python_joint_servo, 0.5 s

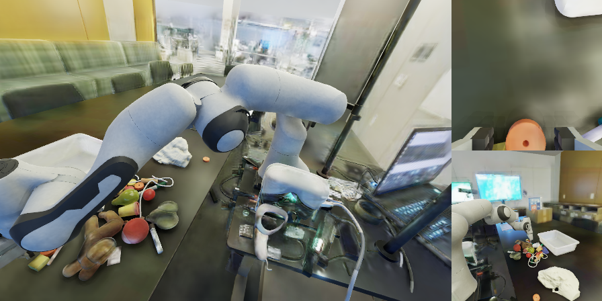R joints 49 82 -16 -51 14 134 93, 593 490 29, 11 -2 -99, -18 -98 0, 50. Camera 99 640 587, 16 -83 -54, -95 -28 14
arm.servo_j([0.853, 1.425, -0.271, -0.883, 0.243, 2.344, 1.623])
arm.gripper.move(0.050)

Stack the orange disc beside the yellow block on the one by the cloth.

arm.servo_j([0.841, 1.480, -0.269, -0.820, 0.248, 2.339, 1.642])
